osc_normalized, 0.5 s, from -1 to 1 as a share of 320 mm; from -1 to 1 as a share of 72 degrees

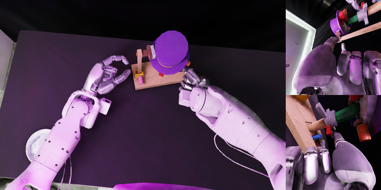R 595 -45 80, 57 79 -21, -15 36 92, 35, tips -49 -73 200, -45 -118 200, -24 -78 97, -4 -79 90, 16 -86 80. L 530 134 189, 33 -94 8, 93 31 -17, 21, tips -42 85 193, -41 113 193, -24 82 99, -5 83 92, 16 87 82. Camera 238 50 953, 26 3 -97, 11 -99 0

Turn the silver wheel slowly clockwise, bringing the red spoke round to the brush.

[-0.035, -0.003, -0.001, 0.000, 0.000, 0.000, 0.22, 0.000, 0.000, 0.000, 0.000, 0.000, 0.000, 0.000, 0.000, 0.000, 0.000, 0.000, 0.000, 0.000, 0.000, 0.000, 0.000, 0.000, 0.000, 0.000, 0.000, 0.000, 0.53, 0.000, 0.000, 0.000, 0.000, 0.000, 0.000, 0.000, 0.000, 0.000, 0.000, 0.000, 0.000, 0.000, 0.000, 0.000]
